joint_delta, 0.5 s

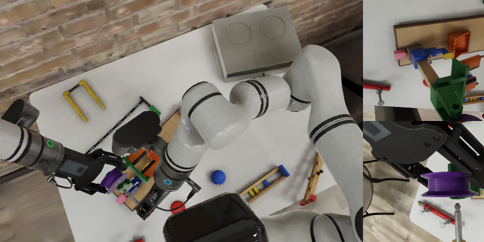R joints 73 100 -110 -105 -92 -90 251, 160 85 253, -22 46 -86, 35 -79 -51, 15. L joints -55 -73 100 76 70 111 -245, 251 129 280, -34 -45 -82, 38 -87 32, 58. Camera 116 27 990, 25 -11 -96, -39 -92 0

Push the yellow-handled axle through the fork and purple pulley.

R500500500500500500500485 L515503545505500458526459
